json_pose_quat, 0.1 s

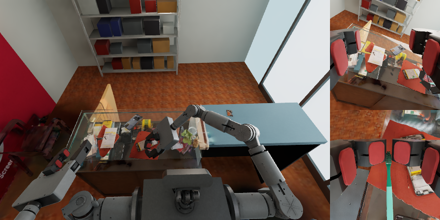R 370 197 44, -13 62 -77, 98 19 -2, 2. L 257 510 330, 92 0 -38, 12 -95 28, 106. Camera -124 64 1041, 65 0 -76, -2 -100 -2
{"right": {"position": [0.370, 0.197, 0.044], "rotation": [0.266, -0.601, -0.724, -0.210], "gripper": 0.002}, "left": {"position": [0.257, 0.510, 0.330], "rotation": [0.084, 0.822, 0.129, 0.549], "gripper": 0.106}}

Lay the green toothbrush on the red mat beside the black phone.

{"right": {"position": [0.348, 0.233, 0.020], "rotation": [0.266, -0.588, -0.733, -0.213], "gripper": 0.000}, "left": {"rotation": [0.084, 0.821, 0.129, 0.549]}}
